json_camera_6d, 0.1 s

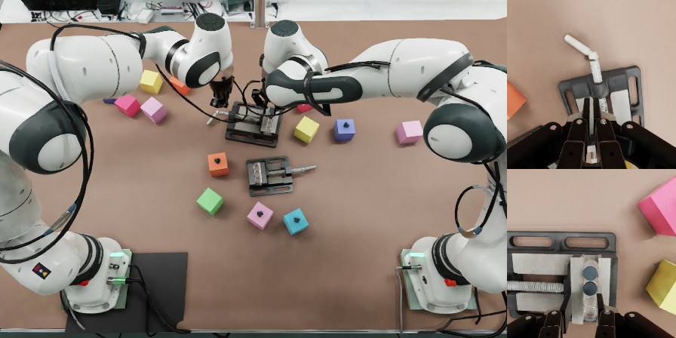R 57 -201 1077, -5 41 91, 98 18 -2, 31. L -98 -223 1060, 1 36 93, 41 -85 32, 6. Camera 1035, -1 -36 -93
{"right": {"position": [0.057, -0.201, 1.077], "rotation": [0.170, -0.894, 0.414, 0.984, 0.177, -0.022], "gripper": 0.031}, "left": {"position": [-0.098, -0.223, 1.060], "rotation": [-0.912, -0.379, 0.156, 0.410, -0.853, 0.322], "gripper": 0.006}}

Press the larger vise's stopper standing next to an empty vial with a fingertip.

{"right": {"position": [0.073, -0.197, 1.037], "rotation": [-0.028, -0.917, 0.397, 0.999, -0.011, 0.045], "gripper": 0.031}, "left": {"position": [-0.098, -0.223, 1.060], "rotation": [-0.912, -0.378, 0.158, 0.410, -0.853, 0.322], "gripper": 0.006}}
